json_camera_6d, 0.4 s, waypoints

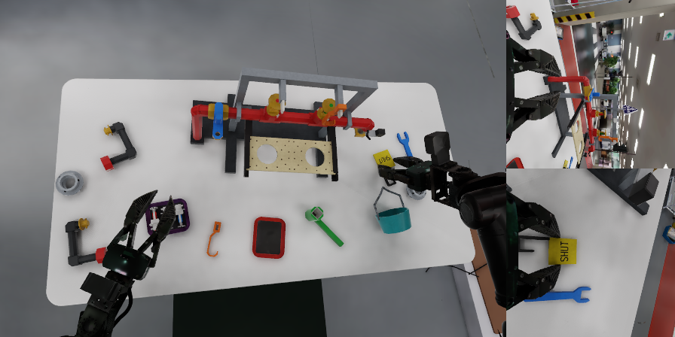R 411 -15 953, -30 -25 92, 92 -33 21, 53. L -192 61 654, 35 -85 39, 92 39 5, 29. Camera 850, 16 -25 -95
{"right": {"position": [0.411, -0.015, 0.953], "rotation": [-0.247, -0.910, -0.333, 0.920, -0.328, 0.214], "gripper": 0.053}, "left": {"position": [-0.192, 0.061, 0.654], "rotation": [0.195, -0.345, -0.918, 0.918, 0.394, 0.047], "gripper": 0.029}}

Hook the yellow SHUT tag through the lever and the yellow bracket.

{"right": {"position": [0.416, -0.023, 0.925], "rotation": [-0.244, -0.908, -0.341, 0.921, -0.327, 0.210], "gripper": 0.033}, "left": {"position": [-0.192, 0.062, 0.654], "rotation": [0.195, -0.346, -0.918, 0.918, 0.393, 0.047], "gripper": 0.030}}
